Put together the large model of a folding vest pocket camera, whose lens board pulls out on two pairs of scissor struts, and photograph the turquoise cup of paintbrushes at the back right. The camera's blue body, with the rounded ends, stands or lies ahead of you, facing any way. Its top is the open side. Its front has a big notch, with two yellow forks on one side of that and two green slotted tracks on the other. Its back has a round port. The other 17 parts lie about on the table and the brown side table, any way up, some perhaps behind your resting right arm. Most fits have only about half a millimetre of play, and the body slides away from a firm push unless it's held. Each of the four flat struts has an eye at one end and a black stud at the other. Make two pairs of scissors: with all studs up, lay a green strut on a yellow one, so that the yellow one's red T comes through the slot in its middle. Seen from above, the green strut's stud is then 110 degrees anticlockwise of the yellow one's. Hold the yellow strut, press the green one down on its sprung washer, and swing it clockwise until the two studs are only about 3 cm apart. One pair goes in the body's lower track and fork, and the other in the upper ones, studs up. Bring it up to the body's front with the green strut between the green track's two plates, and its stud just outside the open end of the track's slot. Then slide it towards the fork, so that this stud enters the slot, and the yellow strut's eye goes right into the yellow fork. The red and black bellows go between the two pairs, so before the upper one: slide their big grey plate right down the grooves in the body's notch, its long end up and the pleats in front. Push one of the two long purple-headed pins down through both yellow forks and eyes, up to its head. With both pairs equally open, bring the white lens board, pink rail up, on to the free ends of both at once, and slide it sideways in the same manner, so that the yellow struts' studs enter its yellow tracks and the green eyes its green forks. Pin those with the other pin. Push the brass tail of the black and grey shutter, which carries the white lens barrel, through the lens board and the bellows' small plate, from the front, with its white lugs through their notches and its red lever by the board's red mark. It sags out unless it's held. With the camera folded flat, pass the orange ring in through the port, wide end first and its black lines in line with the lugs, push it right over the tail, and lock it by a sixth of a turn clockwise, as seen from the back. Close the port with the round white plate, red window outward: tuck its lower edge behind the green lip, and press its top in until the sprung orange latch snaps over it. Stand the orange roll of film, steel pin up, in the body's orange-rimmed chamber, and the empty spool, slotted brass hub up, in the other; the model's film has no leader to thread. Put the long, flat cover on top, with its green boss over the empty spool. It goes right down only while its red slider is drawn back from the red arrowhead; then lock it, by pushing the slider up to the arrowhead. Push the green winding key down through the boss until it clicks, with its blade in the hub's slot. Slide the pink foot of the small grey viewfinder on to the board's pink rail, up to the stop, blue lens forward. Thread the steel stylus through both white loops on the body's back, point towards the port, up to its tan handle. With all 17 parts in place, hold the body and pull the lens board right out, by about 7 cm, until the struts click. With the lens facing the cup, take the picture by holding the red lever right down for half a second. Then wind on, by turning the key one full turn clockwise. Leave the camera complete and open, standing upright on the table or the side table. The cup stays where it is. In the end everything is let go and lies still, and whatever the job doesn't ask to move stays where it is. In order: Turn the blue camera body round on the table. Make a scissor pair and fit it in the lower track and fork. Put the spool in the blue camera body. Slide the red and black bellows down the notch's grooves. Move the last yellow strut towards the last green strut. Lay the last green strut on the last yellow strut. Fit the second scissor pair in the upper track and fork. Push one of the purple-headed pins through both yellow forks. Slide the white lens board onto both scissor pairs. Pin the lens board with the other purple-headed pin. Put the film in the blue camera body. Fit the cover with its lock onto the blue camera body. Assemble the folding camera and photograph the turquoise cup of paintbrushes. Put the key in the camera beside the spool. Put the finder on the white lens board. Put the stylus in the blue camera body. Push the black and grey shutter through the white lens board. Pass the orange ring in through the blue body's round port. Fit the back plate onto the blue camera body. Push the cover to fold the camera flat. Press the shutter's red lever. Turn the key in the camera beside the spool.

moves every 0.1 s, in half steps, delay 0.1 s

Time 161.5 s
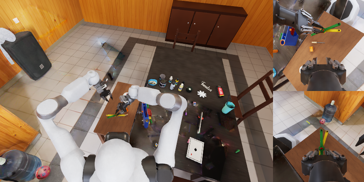C551 R466757395445582486456485588023e560648350 L453748421531595499413528460035e384666344

R585486602493584498490e516458460
R607490598495584495490e518462460
R626494585492582492490e518464460
R637496565490576492490e516466460
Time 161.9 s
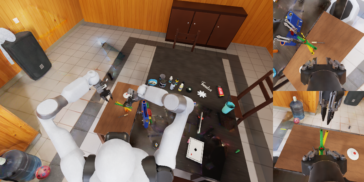C551 R483754416447583517515490598023e563640342 L453748421531595499413528460035e384666344

R643498549489572490490e516468460
R644500528489568490490e517472462
R635500510487560491490e515474463
R627502495487554491490e512478468
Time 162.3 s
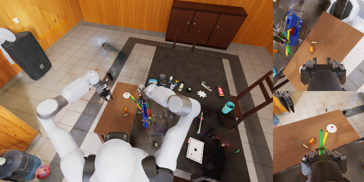C551 R512754425466588533561495579023e566634335 L453748421531595499413528460035e384666344

R610502487488548493490e511482470
R592502480488538495490e510484475
R573502481491530496490e507488480
R552500484493522498490e507492486
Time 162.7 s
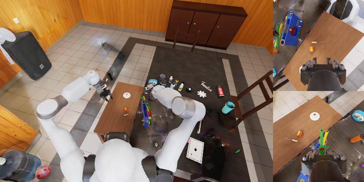C551 R533754423480592533583497556023e568630330 L453748421531595499413528460035e384666344

R530500488496514499490e504496491
R513500494498506501490e501498496
R503500497
hold
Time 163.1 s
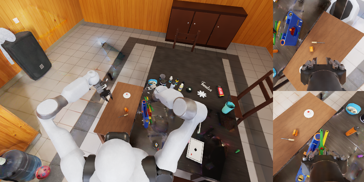C551 R538755421484593533587498549023e568629328 L453748421531595499413528460035e384666344

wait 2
R509514496496508499490e497502505
R528546480489524497490e492510517
R547572465484536494490e488514526
R541566458484530494490e492514523
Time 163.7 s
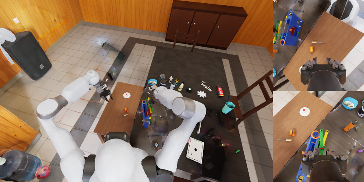C551 R542760419488595530592499539023e568630329 L453748421531595499413528460035e384666344

R521534476491514496490e497508511
R505508495
hold
hold
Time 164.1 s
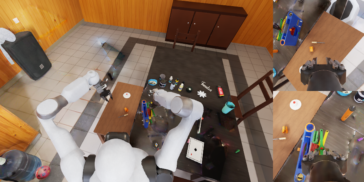C551 R545766415493596526596499529023e567631332 L453748421531595499413528460035e384666344

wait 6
R496500499
R491500498
R491500498
R493502498
hold
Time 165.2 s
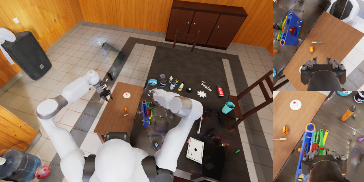C551 R544766415493596526596499529023e566631332 L453748421531595499413528460035e384666344

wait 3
R498500499e512504499
R494500500e510504499
R491500498
R491500498
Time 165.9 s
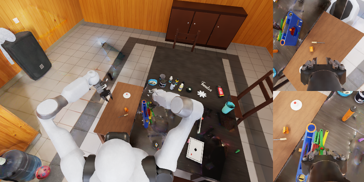C551 R543766415493596526596499529023e567632332 L453748421531595499413528460035e384666344

R491500498
R491500496
R491502496
R491502496
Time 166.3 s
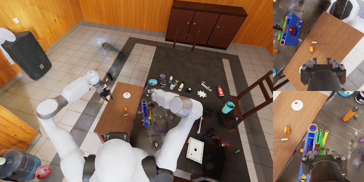C551 R542766415493596526596499529023e566632332 L453748421531595499413528460035e384666344

R489502497
R491502496e513506501
R495502497e516506500
R498502494
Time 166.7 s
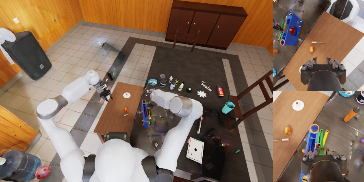C551 R540766415493596526596499529023e566632332 L453748421531595499413528460035e384666344

R500500492
R501500489
R503502487
R503502489
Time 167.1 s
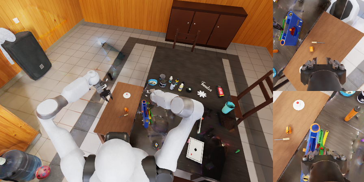C551 R540766414493596526596499529023e567632332 L453748421531595499413528460035e384666344

R503502489
R505500488
R505500486
R503502487
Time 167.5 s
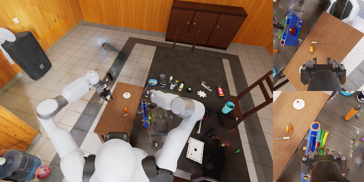C551 R540766412493596526596499529023e568631331 L453748421531595499413528460035e384666344

R501502487
R501500489
R500500494
R501502496
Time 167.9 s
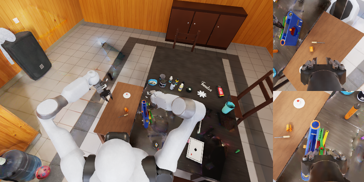C551 R540766411493596526596499529023e568631330 L453748421531595499413528460035e384666344

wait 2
R501500498500500500514
R500498500500500500514
R501498502500500500512
R501496504
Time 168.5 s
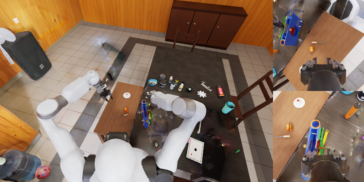C551 R540766410493596526596499529034e568630329 L453748421531595499413528460035e384666344

R503464495
R505430486
R505446495
R502482501
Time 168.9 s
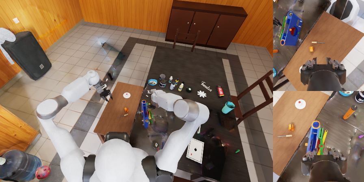C551 R541758408493596526596499530035e569628325 L453748421531595499413528460035e384666344

hold
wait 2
R510500506502502499500e508502498
R534504526511504501500e524510498
R567508551519510503500e548520495
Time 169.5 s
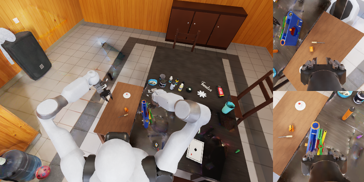C551 R542757410493596528596498529035e571628323 L453748421531595499413528460035e384666344

R604518564526516504500e571532494
R635524572534522503500e588544489
R660532565538526502500e599556482
R676542549537528500500e603566475
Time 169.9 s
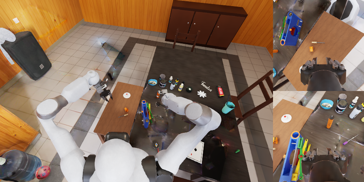C551 R565761423496587549598496517035e585635321 L453748421531595499413528460035e384666344

R685552528537530500500e603576469
R685560503535530501500e599584461
R676568476533530500500e591588453
R658570456531528498500e580588450
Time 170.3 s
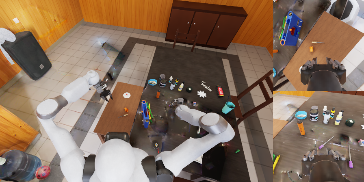C551 R601770428507570571600494496035e606650314 L453748421531595499413528460035e384666344

R633572440525524500500e567586449
R609566434521522501500e553578451
R585554438518520499500e541566458
R557542450512514499500e527550468
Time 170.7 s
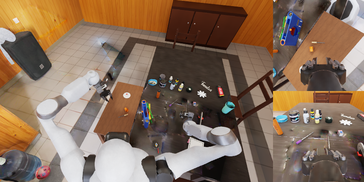C551 R626783417520556580598496478035e619666305 L453748421531595499413528460035e384666344

R533526469508508500500e515530479
R516508490e506512492
R508500498
R505496503
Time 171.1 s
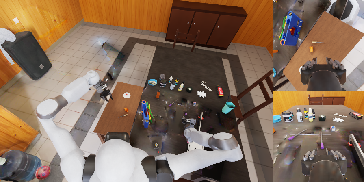C551 R631788411524553582596498473035e622672301 L453748421531595499413528460035e384666344

R505496503
R505494503
R505494503
R503496503
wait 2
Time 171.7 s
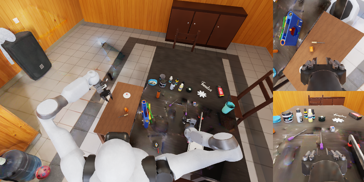C551 R632788411524552582596497473035e622672301 L453748421531595499413528460035e384666344

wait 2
R502504506500500500491
R503506510500500500491
R504510509498500501493
R504510507
R502508508
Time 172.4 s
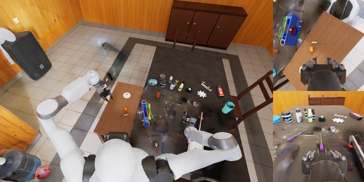C551 R633788413524552582596497473027e622673302 L453748421531595499413528460035e384666344

R502508508
R502510506
R503508505
R502508506
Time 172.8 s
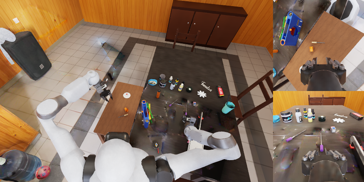C551 R633789415524552582596497473027e622675303 L453748421531595499413528460035e384666344

R502508506
R502508506e504512499
R502508506e504512499
R503508505
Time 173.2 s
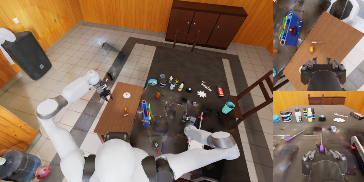C551 R633790417524552582596497473027e622676304 L453748421531595499413528460035e384666344

R503508505
R502508506
R499506504
R499504502
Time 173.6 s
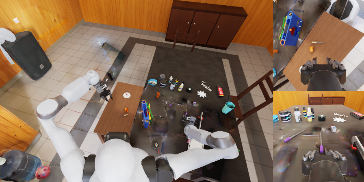C551 R634792418524552582596497473027e623678305 L453748421531595499413528460035e384666344

hold
hold
hold
R500502500500500500474
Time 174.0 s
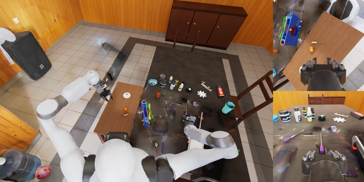C551 R634792418524552582596497473027e622678305 L453748421531595499413528460035e384666344

R500504500500500500474
R500502500500500500484
R500500500500500500489
R500500500500500500489
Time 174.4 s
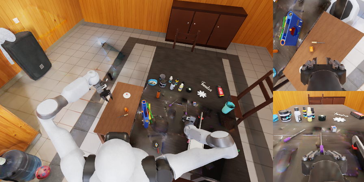C551 R634792418524552582596497473013e622677305 L453748421531595499413528460035e384666344

R500500500500500500489
R500466500
R500430500
R497442505
R498480501
R499504496
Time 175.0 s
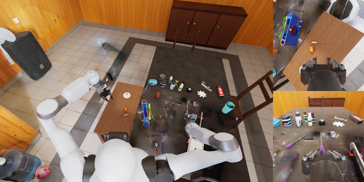C551 R634783419524552582596497473013e622673300 L453748421531595499413528460035e384666344

hold
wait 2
L514506505501502502500e513500511
L547526514497506503500e545506536
L594554521493510504500e586516566
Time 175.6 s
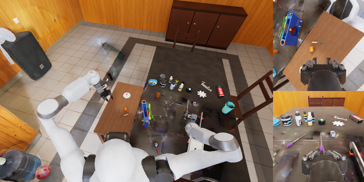C551 R634783419524552582596497473013e622673300 L455749422530595498412527461035e388667346

L639578519489516505500e621532584
L670592509488518503500e647548585
L687598494490520501500e656560573
L680592477489518499500e646564552
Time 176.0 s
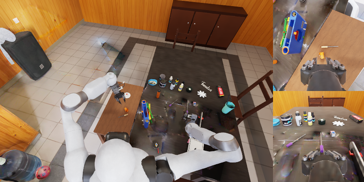C551 R634783418524552582596497473013e622673300 L484765424527596488407522469035e411673360

L653574470491514496500e622558532
L598544478495508497500e576538515
L538516494e530516504
L507500502
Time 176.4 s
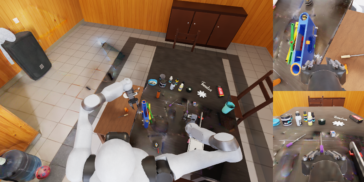C551 R634783418524552582596497473013e622673300 L510777418527595481405522477035e432682367

hold
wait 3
R484490510500494500490e499494502
R442460538503476495490e492480508
R381418573506452490490e483462515
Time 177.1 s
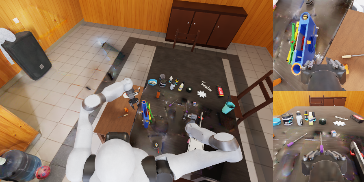C551 R631782420521553582597496477013e622672301 L510777419527594481405522476035e432682367

R328384585504434484490e474442519
R293368571502420477490e464428520
R275366541498410468490e455416516
R285382499493410458490e447410510
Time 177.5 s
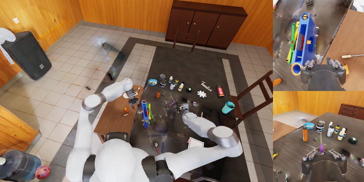C551 R594761433485552584595483528013e616660304 L510777419527594481405522476035e432682367

R313398465489414449490e438406502
R357420436483424442490e434408493
R408432425483436436490e429412483
R453442425483448434490e432420477
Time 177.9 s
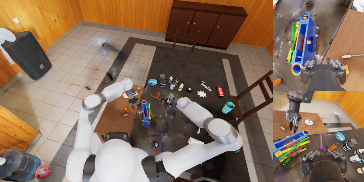C551 R560744424465572560551461577013e604642304 L510777419527594481405522476035e432682367

R487448433486462438490e436432476
R505450449490474447490e444446476
R513460462492484461490e457462478
R511474479496492476490e474478486
